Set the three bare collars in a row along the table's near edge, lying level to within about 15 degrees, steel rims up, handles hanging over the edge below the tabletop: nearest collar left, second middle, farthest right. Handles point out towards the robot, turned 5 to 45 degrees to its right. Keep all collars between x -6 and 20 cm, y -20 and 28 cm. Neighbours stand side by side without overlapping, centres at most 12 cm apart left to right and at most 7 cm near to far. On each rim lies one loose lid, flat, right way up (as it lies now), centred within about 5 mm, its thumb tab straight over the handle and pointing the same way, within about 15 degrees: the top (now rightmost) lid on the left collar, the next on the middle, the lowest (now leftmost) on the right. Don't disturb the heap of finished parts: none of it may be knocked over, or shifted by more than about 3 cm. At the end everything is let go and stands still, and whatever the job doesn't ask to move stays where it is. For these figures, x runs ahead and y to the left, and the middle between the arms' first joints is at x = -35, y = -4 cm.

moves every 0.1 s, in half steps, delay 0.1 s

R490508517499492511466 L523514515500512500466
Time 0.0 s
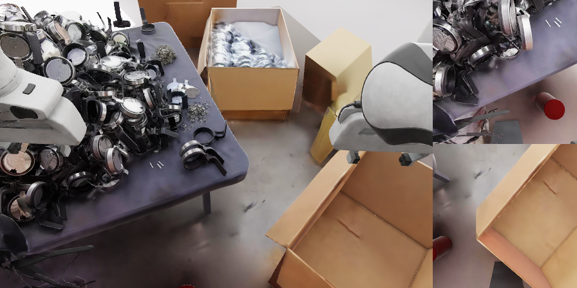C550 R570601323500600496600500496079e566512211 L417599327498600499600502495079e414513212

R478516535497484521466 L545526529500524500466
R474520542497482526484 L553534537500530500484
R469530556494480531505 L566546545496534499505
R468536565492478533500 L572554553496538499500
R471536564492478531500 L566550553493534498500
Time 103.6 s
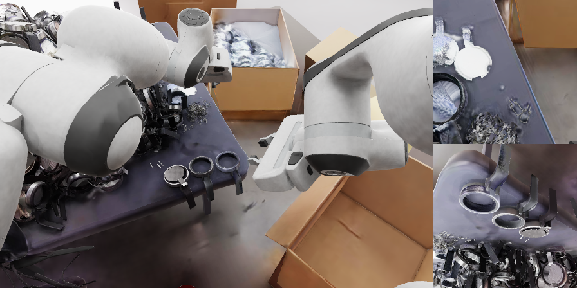C550 R520627349428558539453501412045e552509254 L483646430498595530600501502077e450554311

L508472521508506498500
L507472517508504498500
L507472517508504498500
L504472515508502500500
L504474514506502498500
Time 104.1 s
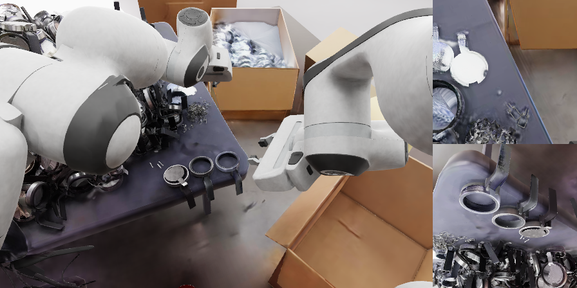C550 R520627349428558539453501412045e552509254 L484646431500595532600501499077e449555311

L502482506
L500488500
L499494496
L500496494
L500496494
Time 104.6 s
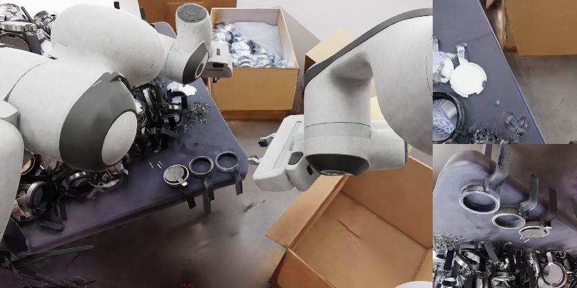C550 R520627349428558539453501412045e552509254 L484643433501594534600500498077e448555312

L500496494
L498496494
L498498494
L496500493
L496502493
L498502494
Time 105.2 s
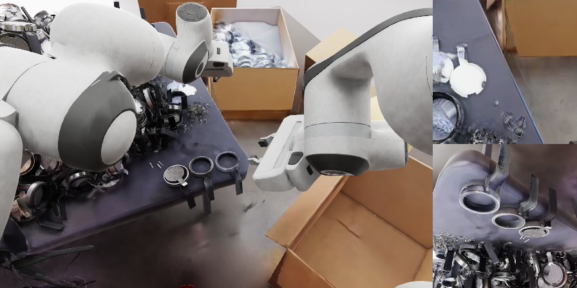C550 R520627349428558539453501412045e552509254 L484643433501594534600500498077e448555312

L499500496
hold
hold
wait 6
L478512520506500513500
L458522542513502526500
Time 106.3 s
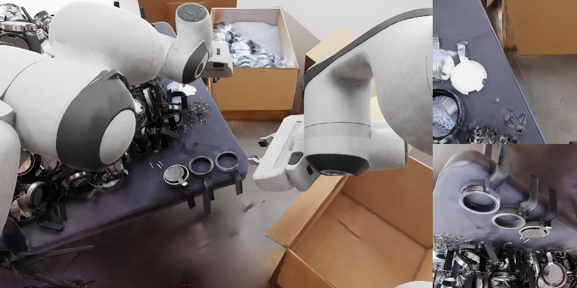C550 R520627349428558539453501412045e552509254 L484643433500594534600500498077e448555312

L457526547514502527500
L456536559517504533500
L457544572522506536500
L469542568520506530500
L468544575521508532500
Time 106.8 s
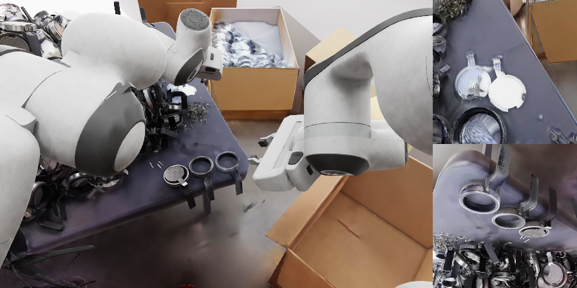C550 R520627349428558539453501412045e552509254 L473645438483590540598519498077e450559313

L463546580522510536500
L472538574520508530500
L475542571520508530500
L484542562519508526500
L486540557517508524500
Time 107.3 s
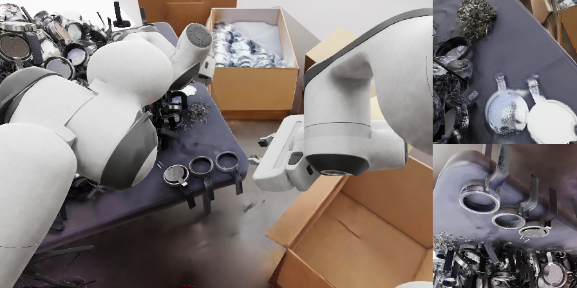C550 R520627349428558539453501412045e552509254 L463651449467580550592539498077e451573316

L499532544513508517500
L507534533509506512500
L512536528506504509500
L511536524506504507500
L510534522505504505500
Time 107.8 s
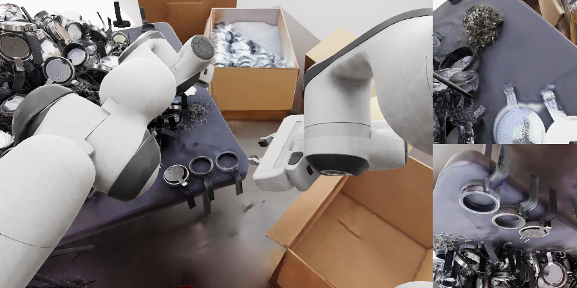C550 R520627349428558539453501412045e552509254 L461655453462575554589546499077e450582318

L509534518505504503500
L508534514
L509530512
L509530510
L508528508
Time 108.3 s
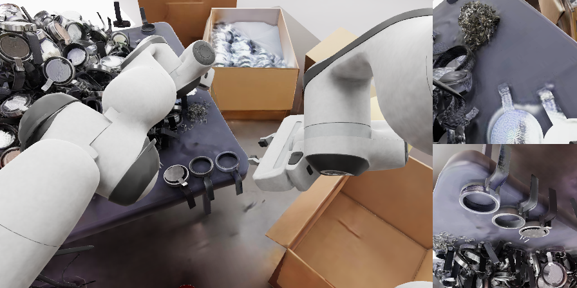C550 R520627349428558539453501412045e552509254 L461659454462574555588547499077e449586319

L508524508
L508520508
L509518510
L509516510
L509516510
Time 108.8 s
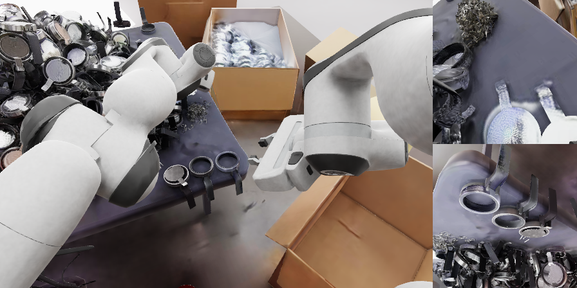C550 R520627349428558539453501412045e552509254 L461660454462574555588547499077e449588319

L509516510
L511512510
L513504509
L515492508
L512484507
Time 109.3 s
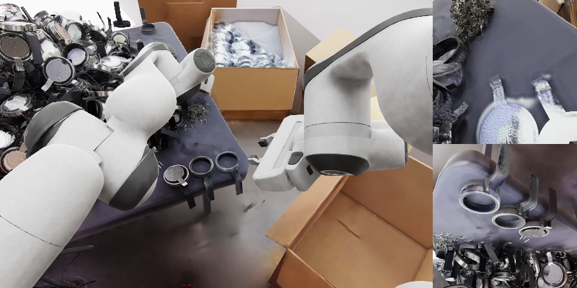C550 R520627349428558539453501412045e552509254 L461664455461573556588548498077e448591319

L507488504
L502492501
hold
L497500497
L497502497
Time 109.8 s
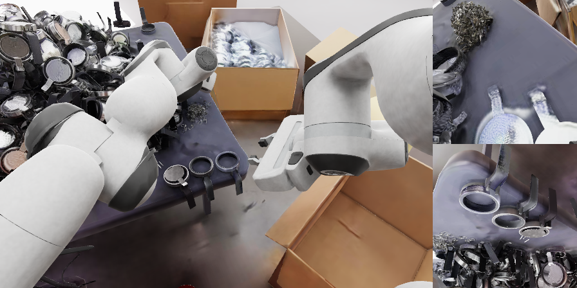C550 R520627349428558539453501412045e552509254 L462662456462573557588548498077e448592320

L497502497
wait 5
L504498499
L504496499
L504496499
L504500499
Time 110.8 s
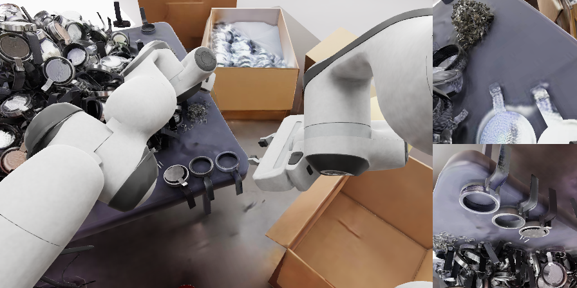C550 R520627349428558539453501412045e552509254 L462662456461573557588548498077e447592320

L504506499
L503508497
L503512497
L501516498
L501518498
L501518498
L503520497
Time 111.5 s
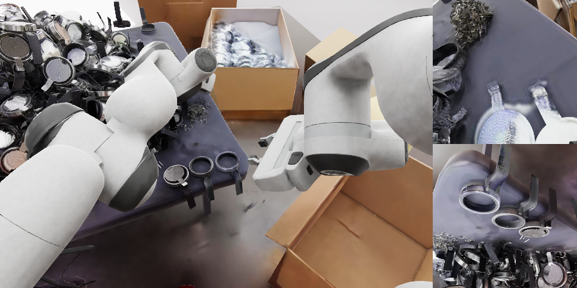C550 R520627349428558539453501412045e552509254 L462663455461573556588548498077e448592319

L504518499
L504516499
L510512497
L515512494
L527514486
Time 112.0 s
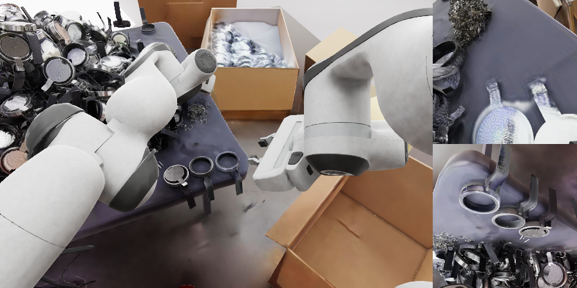C550 R520627349428558539453501412045e552509254 L462664455461573556588548498077e448593319

L537512478
L542512472
L543510468
L542510464
L540510464
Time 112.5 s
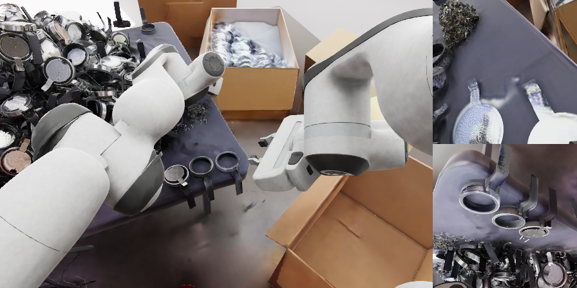C550 R520627349428558539453501412045e552509254 L469664452463573557588547498077e451591318

L538510465
L536510465
L523510471
L509510479
L498510486
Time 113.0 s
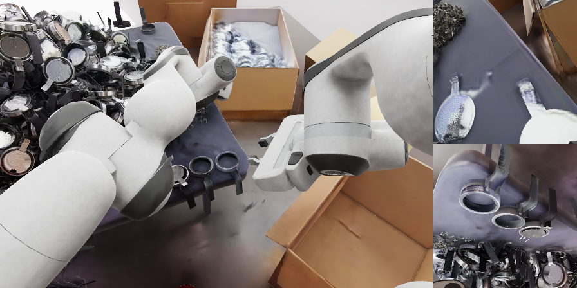C550 R520627349428558539453501412045e552509254 L477664448463573557589546498077e456589315

L495510491
L494510491
L494510493
L495488495501490489500
L496466499504482476500
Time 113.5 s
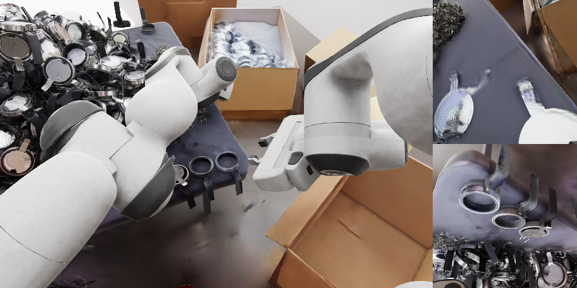C550 R520627349428558539453501412045e552509254 L477664447463573557589546499077e457587315

L514460490507476463500
L532456481507474455500
L545460474505476455500
L546468469504478460500
L540474471503480466500
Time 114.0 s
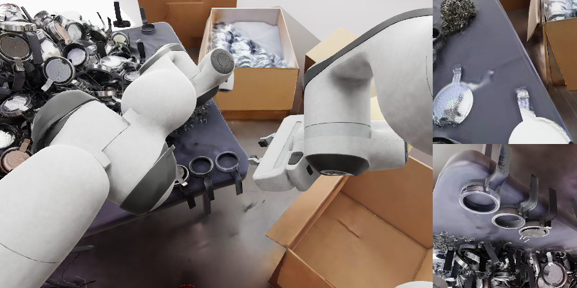C550 R520627349428558539453501412045e552509254 L480660445471577556596527513077e458581314

L525482479502486475500
L519484485501488479500
L516484490501490481500
L516482491501490481500
L519482493503490481500
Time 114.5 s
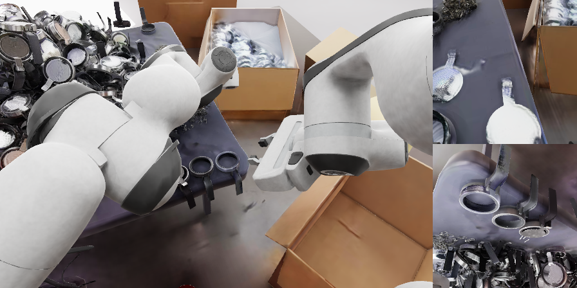C550 R520627349428558539453501412045e552509254 L485658441476580556597514522077e460575311

L521482492503490481500
L523480492503490481500
L517482493500494484500
L512484497499496488500e492484502
L506486500500498492500
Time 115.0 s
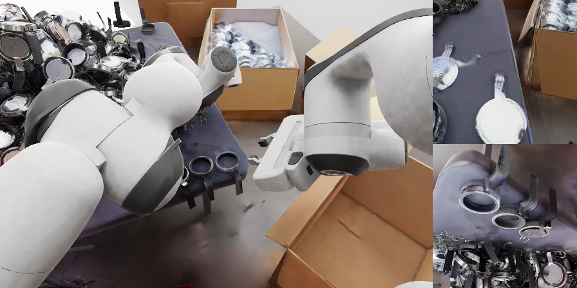C550 R520627349428558539453501412045e552509254 L488657439480580556596505526077e461573310

L503486505500498494500
L502486508
L501486510
L500488508
L500492508
